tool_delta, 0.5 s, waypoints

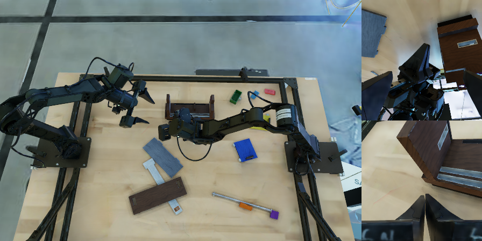R -43 982 435, -55 62 56, 84 38 39, 0. L -126 897 451, 74 66 -11, 26 -13 96, 79. Camera 1023, 0 91 42, 100 0 0

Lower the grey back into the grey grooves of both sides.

R500500500499500501500 L494378488536523592499
